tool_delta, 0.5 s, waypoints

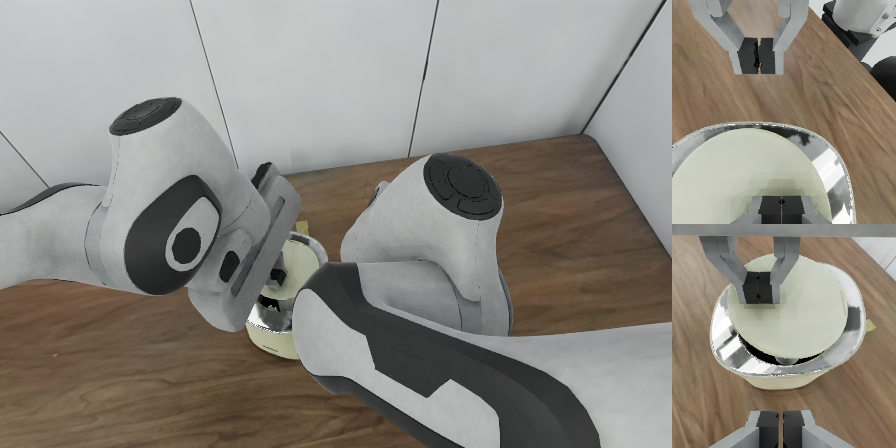R 9 559 257, -32 94 12, 35 0 94, 2. L -82 564 274, 32 94 -12, -34 0 -94, 0. Camera 752, 0 84 54, 100 0 0

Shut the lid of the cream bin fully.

R501500500500500500498 L487505527500500500499
